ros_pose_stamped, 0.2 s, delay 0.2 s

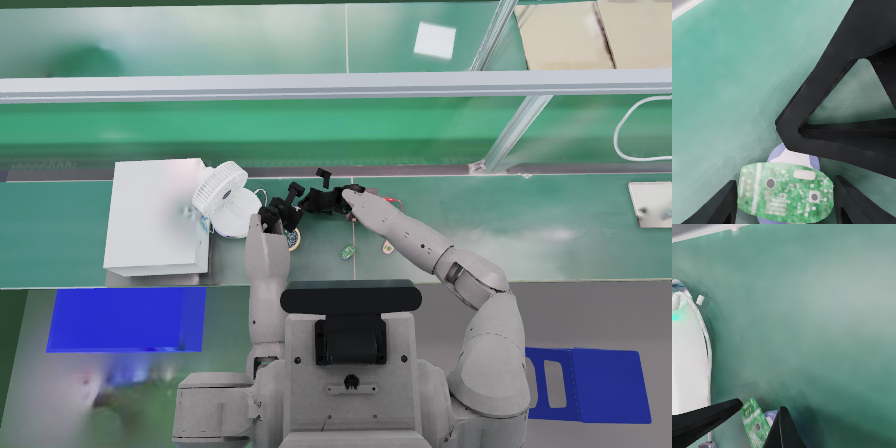R 562 138 15, 15 77 -62, 5 -63 -78, 0. L 536 163 21, 44 -25 -86, -55 -84 -3, 50. Camera 65 18 1337, 31 1 -95, 0 -100 -1
right_pose: {position: {x: 0.5616, y: 0.1382, z: 0.0151}, orientation: {x: -0.899, y: 0.010, z: -0.076, w: 0.430}}
right_gripper: {position: 0.0000}
left_pose: {position: {x: 0.5357, y: 0.1631, z: 0.0209}, orientation: {x: 0.923, y: -0.281, z: 0.255, w: 0.059}}
left_gripper: {position: 0.0495}

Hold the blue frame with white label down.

right_pose: {position: {x: 0.5599, y: 0.1377, z: 0.0122}, orientation: {x: -0.902, y: 0.009, z: -0.076, w: 0.426}}
left_pose: {position: {x: 0.5361, y: 0.1620, z: 0.0155}, orientation: {x: 0.923, y: -0.282, z: 0.256, w: 0.060}}
left_gripper: {position: 0.0425}
